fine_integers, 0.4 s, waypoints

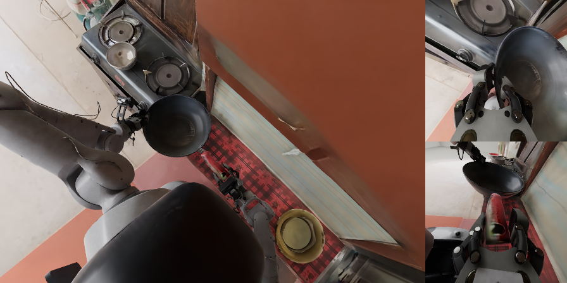R 272 79 148, 4 99 -16, 99 -2 12, 52. L 196 493 137, 72 28 -63, 52 -82 23, 5. Camera 191 33 1000, 16 18 -97, 74 -67 0
27185,7902,14760,-12909,-14036,-12365,5179,19564,49265,13720,-26540,-9307,-13398,531

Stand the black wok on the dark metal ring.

29125,18128,18839,-12624,-13987,-12660,1138,21331,59322,17032,-26336,-9150,-13541,0
